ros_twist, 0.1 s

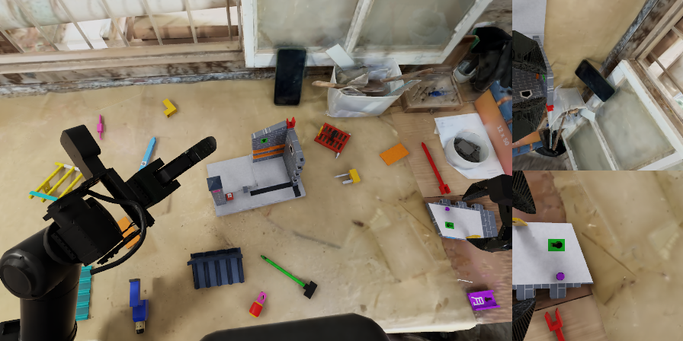R 299 -496 21, 7 25 -97, 97 -24 1, 95. L 436 89 234, 70 -59 -41, -7 -62 78, 30. Camera 164 16 718, 40 -3 -91, -7 -100 0

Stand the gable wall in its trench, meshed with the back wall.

right_twist: {linear: {x: 0.005, y: 0.011, z: -0.046}, angular: {x: 0.00, y: 0.00, z: 0.00}}
right_gripper: {position: 0.095}
left_twist: {linear: {x: 0.000, y: 0.000, z: 0.000}, angular: {x: 0.00, y: 0.00, z: 0.00}}
left_gripper: {position: 0.030}
